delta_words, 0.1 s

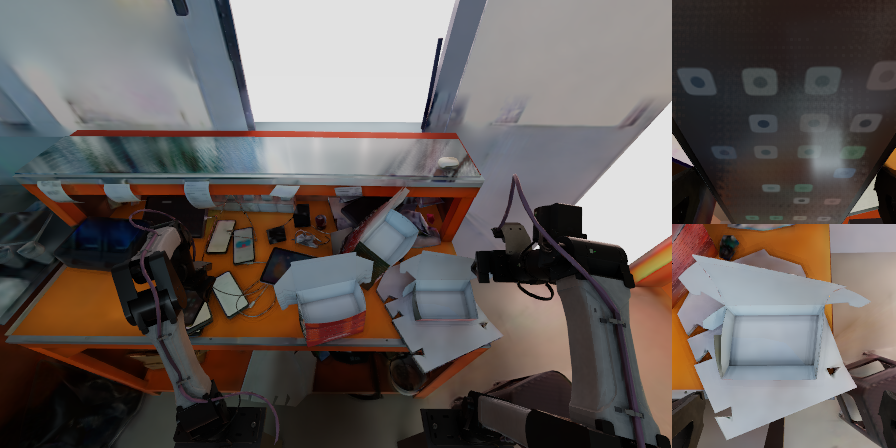R 375 535 345, 0 87 50, 100 0 -1, 90. L -464 785 403, -5 95 -31, 99 0 -14, 89. Camera 846, 0 74 67, 100 0 0

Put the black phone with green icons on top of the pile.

R right 0 L right 2 up 1 away 2 tipaway 0 open 1
